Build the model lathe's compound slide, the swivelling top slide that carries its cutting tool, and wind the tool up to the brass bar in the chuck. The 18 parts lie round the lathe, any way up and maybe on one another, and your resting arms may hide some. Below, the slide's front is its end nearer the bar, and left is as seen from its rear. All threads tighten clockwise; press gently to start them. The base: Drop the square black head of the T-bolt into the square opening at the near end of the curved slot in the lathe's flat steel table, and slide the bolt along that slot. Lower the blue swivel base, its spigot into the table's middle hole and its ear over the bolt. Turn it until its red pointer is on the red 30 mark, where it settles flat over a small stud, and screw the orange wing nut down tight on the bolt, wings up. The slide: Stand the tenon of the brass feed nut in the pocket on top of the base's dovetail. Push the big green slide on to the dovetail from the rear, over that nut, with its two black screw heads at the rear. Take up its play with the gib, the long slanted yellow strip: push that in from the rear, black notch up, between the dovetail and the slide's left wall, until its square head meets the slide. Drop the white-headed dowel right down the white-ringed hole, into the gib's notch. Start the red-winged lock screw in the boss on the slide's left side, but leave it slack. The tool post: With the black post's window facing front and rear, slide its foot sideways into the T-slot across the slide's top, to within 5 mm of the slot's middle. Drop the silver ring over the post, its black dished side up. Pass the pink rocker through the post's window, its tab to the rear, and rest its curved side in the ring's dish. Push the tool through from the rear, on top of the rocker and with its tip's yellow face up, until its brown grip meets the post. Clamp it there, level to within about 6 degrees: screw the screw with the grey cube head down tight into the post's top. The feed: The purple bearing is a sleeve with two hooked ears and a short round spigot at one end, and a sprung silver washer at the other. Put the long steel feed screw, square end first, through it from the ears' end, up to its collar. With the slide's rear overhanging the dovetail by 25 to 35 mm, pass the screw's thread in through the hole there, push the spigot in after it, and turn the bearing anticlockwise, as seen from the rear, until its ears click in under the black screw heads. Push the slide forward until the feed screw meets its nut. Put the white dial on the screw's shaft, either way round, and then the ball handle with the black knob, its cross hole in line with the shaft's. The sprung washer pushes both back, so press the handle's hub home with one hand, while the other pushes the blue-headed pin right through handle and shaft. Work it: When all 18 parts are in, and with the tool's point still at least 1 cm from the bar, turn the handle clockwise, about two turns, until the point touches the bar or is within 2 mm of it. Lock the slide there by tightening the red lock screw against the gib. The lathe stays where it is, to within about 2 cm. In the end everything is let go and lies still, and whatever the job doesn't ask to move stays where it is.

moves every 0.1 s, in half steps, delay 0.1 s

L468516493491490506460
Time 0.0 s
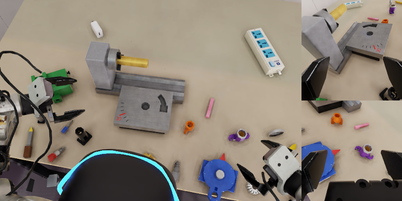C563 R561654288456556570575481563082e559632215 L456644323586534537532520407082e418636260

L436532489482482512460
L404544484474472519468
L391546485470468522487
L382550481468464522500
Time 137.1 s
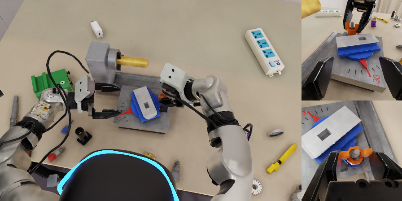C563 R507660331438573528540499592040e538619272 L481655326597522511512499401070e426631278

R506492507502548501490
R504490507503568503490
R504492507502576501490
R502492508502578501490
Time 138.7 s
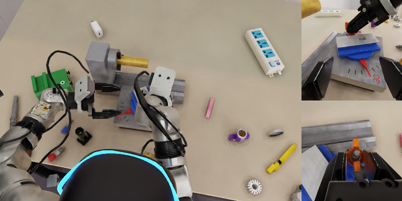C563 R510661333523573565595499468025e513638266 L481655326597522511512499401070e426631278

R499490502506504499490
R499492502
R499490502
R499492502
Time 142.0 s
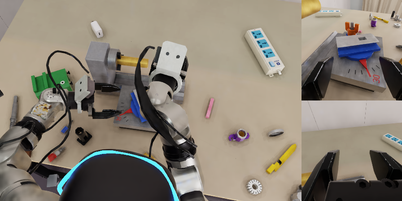C563 R515621343526522594596507472046e520635269 L481655326597522511512499401070e426631278

R474366496574480474500
R465374484571478471500
R451382466568474465500
R444394456565474462500
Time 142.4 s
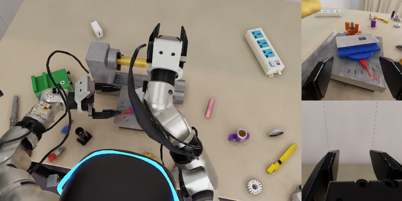C563 R510600344514479597599500486046e527634269 L481655326597522511512499401070e426631278

R435402444562472458500
R431408436560470457500
R428416431557470455500
R429424428557470454500
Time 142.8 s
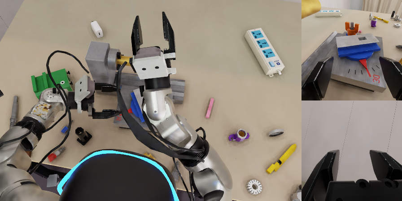C563 R496584334483445582596473502046e533631269 L481655326597522511512499401070e426631278

R431444428554472450500
R436460429551472449500e525480500
R440486430547472448500e524484498
R444500431547474446500
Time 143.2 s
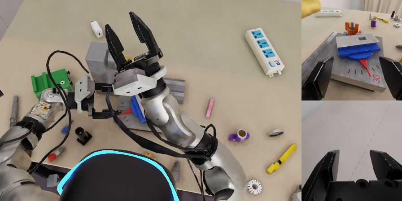C563 R483578321450435557582443507046e539627269 L481655326597522511512499401070e426631278

R448522430544476442500
R448538430541476441500
R453556431539478439500
R455568431537478438500
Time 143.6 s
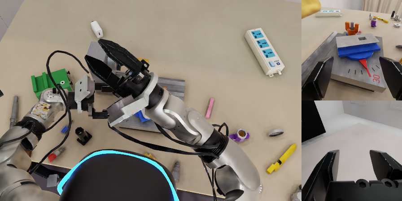C563 R474584311423447536558419503046e543624268 L481655326597522511512499401070e426631278

R458574434536480436500
R459576432534480436500
R467578438534480436500
R476580444535480438500
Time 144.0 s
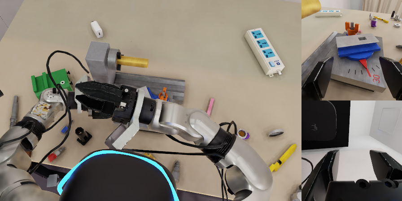C563 R464602296402482513516402488046e546620268 L481655326597522511512499401070e426631278

R490546467524488461500
R499514488513496485500
R505490503
R506482507
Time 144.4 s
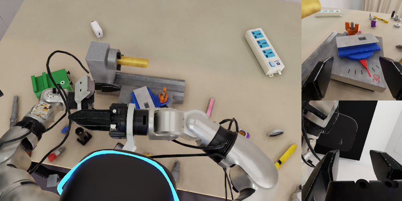C563 R462610291400500505499402480046e547617268 L481655326597522511512499401070e426631278

R506482507
R506482507
R506482507
R503486505
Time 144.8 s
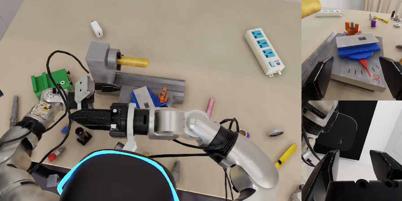C563 R463609292400499506500402479046e547617268 L481655326597522511512499401070e426631278

R501492504
R500496502
hold
hold
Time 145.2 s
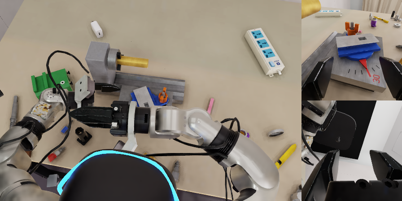C563 R463608292400498506500402478046e547616268 L481655326597522511512499401070e426631278

R503532485511492477500
R506566472521486452500
R519600467529482433500
R532612470528484429500
R552614477528484428500
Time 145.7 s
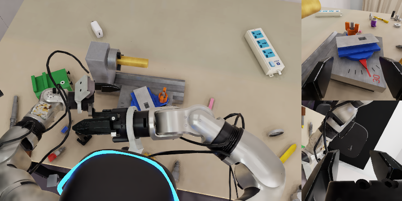C563 R465618288403523501478409465046e548612268 L481655326597522511512499401070e426631278

R566616482528484428500
R580616489528484428500
R586618492530484427500
R589616495529484425500
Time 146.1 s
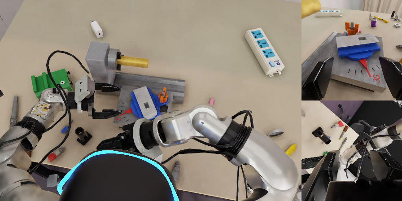C563 R478638286424564501446436446046e550607267 L481655326597522511512499401070e426631278

R592614497529484425500
R594612498529486425500e500514500
R597612500530486427500e500522500
R584598498528486436500
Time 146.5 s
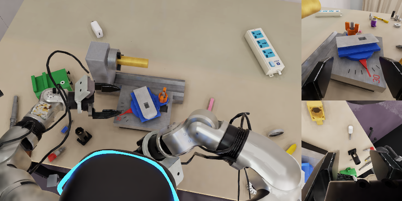C563 R491654285452587507433468433046e550606266 L481655326597522511512499401070e426631278

R574584499523488443500
R547554497514492464500
R526530498506498482500
R512514499502500493500
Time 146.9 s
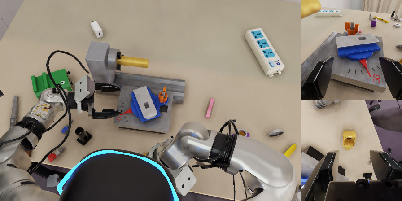C563 R501666285477596516432496427046e550609267 L481655326597522511512499401070e426631278

R508510498
R508510498
R508508498
R506506499
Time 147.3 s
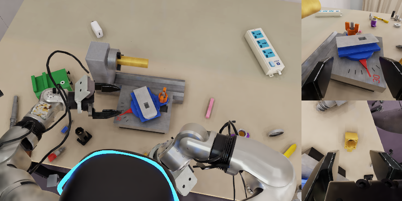C563 R502666285478596516432497427046e550609267 L481655326597522511512499401070e426631278

R504504499
hold
hold
hold
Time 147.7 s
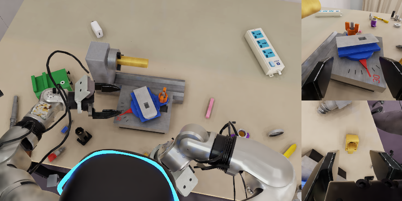C563 R502667285478596516432497427046e549610267 L481655326597522511512499401070e426631278

hold
R492524508497510497500
R486546518497520495500
R486552520497520495500
R494544518499514496500
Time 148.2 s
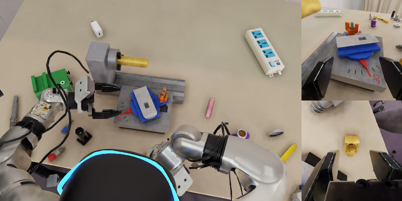C563 R500672286481597516428497430046e547612268 L481655326597522511512499401070e426631278

R497536513500506498500
R496536511
R498522507
R497510505
